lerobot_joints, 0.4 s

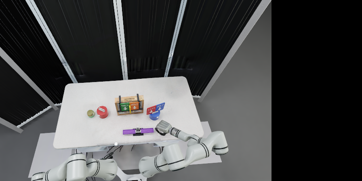R joints 14 -66 15 -94 -128 37 7, 261 -241 23, -34 33 -88, 70 71 0, 0, tips -12 101 98, -31 107 128, -29 87 77, -41 86 60, -60 81 54. L joints 11 -88 -7 -120 27 33 -30, 141 125 11, 82 -56 5, 13 9 -99, 12, tips 15 97 106, 40 109 135, 36 84 80, 49 85 63, 64 81 53. Camera -121 -46 1233, 55 -2 -83, -6 -100 -1
{"right_j1.pos": 14.0, "right_j2.pos": -66.4, "right_j3.pos": 15.5, "right_j4.pos": -93.5, "right_j5.pos": -127.6, "right_j6.pos": 37.2, "right_j7.pos": 6.7, "right_grip.pos": 0, "right_thumb_x.pos": -12.0, "right_thumb_y.pos": 101.4, "right_thumb_z.pos": 98.3, "right_index_x.pos": -30.5, "right_index_y.pos": 106.7, "right_index_z.pos": 128.4, "right_middle_x.pos": -28.6, "right_middle_y.pos": 86.8, "right_middle_z.pos": 77.4, "right_ring_x.pos": -40.9, "right_ring_y.pos": 85.9, "right_ring_z.pos": 60.0, "right_little_x.pos": -59.8, "right_little_y.pos": 80.7, "right_little_z.pos": 54.4, "left_j1.pos": 11.0, "left_j2.pos": -88.1, "left_j3.pos": -6.6, "left_j4.pos": -119.9, "left_j5.pos": 26.6, "left_j6.pos": 32.9, "left_j7.pos": -30.0, "left_grip.pos": 12, "left_thumb_x.pos": 14.5, "left_thumb_y.pos": 96.7, "left_thumb_z.pos": 105.7, "left_index_x.pos": 40.4, "left_index_y.pos": 109.1, "left_index_z.pos": 134.9, "left_middle_x.pos": 35.5, "left_middle_y.pos": 84.2, "left_middle_z.pos": 80.4, "left_ring_x.pos": 48.5, "left_ring_y.pos": 85.3, "left_ring_z.pos": 63.3, "left_little_x.pos": 64.3, "left_little_y.pos": 81.2, "left_little_z.pos": 53.4}

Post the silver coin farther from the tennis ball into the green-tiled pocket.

{"right_j1.pos": 14.0, "right_j2.pos": -66.5, "right_j3.pos": 15.5, "right_j4.pos": -93.5, "right_j5.pos": -127.6, "right_j6.pos": 37.2, "right_j7.pos": 6.7, "right_grip.pos": 0, "right_thumb_x.pos": -12.1, "right_thumb_y.pos": 101.3, "right_thumb_z.pos": 98.4, "right_index_x.pos": -30.5, "right_index_y.pos": 106.4, "right_index_z.pos": 128.2, "right_middle_x.pos": -28.6, "right_middle_y.pos": 86.8, "right_middle_z.pos": 77.4, "right_ring_x.pos": -40.9, "right_ring_y.pos": 85.9, "right_ring_z.pos": 60.0, "right_little_x.pos": -59.9, "right_little_y.pos": 80.7, "right_little_z.pos": 54.5, "left_j1.pos": 5.2, "left_j2.pos": -89.3, "left_j3.pos": -9.9, "left_j4.pos": -119.0, "left_j5.pos": 16.7, "left_j6.pos": 32.5, "left_j7.pos": -34.7, "left_grip.pos": 18, "left_thumb_x.pos": 14.3, "left_thumb_y.pos": 96.9, "left_thumb_z.pos": 105.2, "left_index_x.pos": 40.3, "left_index_y.pos": 108.5, "left_index_z.pos": 134.6, "left_middle_x.pos": 35.5, "left_middle_y.pos": 84.2, "left_middle_z.pos": 80.4, "left_ring_x.pos": 48.5, "left_ring_y.pos": 85.3, "left_ring_z.pos": 63.3, "left_little_x.pos": 64.2, "left_little_y.pos": 81.2, "left_little_z.pos": 53.3}
